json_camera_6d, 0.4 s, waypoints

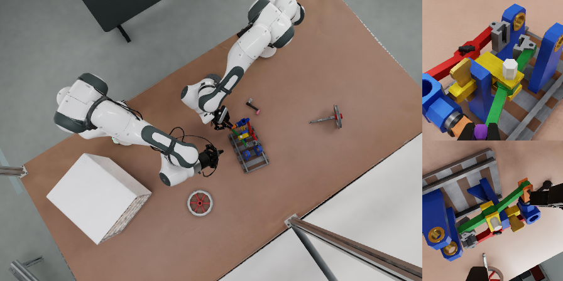R 47 57 1222, 68 -29 67, -20 -96 -21, 0. L 106 -82 1356, 67 44 60, -43 89 -16, 13. Camera 1466, -1 -18 -98
{"right": {"position": [0.047, 0.057, 1.222], "rotation": [-0.706, -0.008, 0.708, -0.202, -0.956, -0.213], "gripper": 0.000}, "left": {"position": [0.106, -0.082, 1.356], "rotation": [0.602, 0.153, -0.784, -0.434, 0.887, -0.160], "gripper": 0.013}}

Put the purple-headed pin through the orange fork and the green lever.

{"right": {"position": [0.047, 0.057, 1.222], "rotation": [-0.706, -0.008, 0.708, -0.203, -0.956, -0.213], "gripper": 0.000}, "left": {"position": [0.104, -0.077, 1.372], "rotation": [0.609, 0.139, -0.781, -0.427, 0.887, -0.175], "gripper": 0.000}}
